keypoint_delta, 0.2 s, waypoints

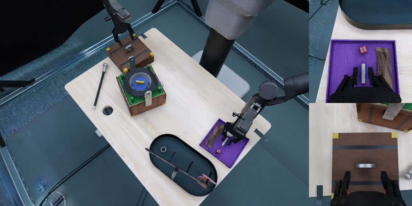R -133 760 713, 30 87 -40, -80 0 -61, 61. L 301 841 245, -41 77 -50, -77 0 64, 21. Camera 879, 0 90 45, 100 0 0

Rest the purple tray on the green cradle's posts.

R500500500503500503496500497 L500509500497499503504499497
